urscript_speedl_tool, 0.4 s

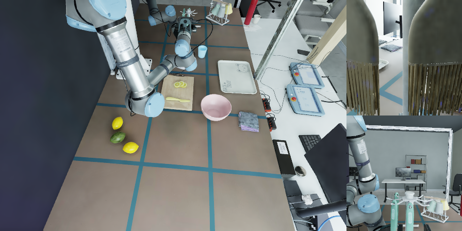R 91 596 1136, 14 7 99, 99 0 -14, 31. L 109 873 1274, 40 36 -84, -90 0 -43, 20. Camera 1005, 0 82 57, 100 -1 0

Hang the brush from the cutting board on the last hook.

speedl(in_tool([0.000, 0.000, -0.002, 0.00, 0.00, 0.00]), a=5) # right
rq_move(163) # right
speedl(in_tool([0.000, 0.000, 0.000, 0.00, 0.00, 0.00]), a=5) # left
rq_move(116) # left
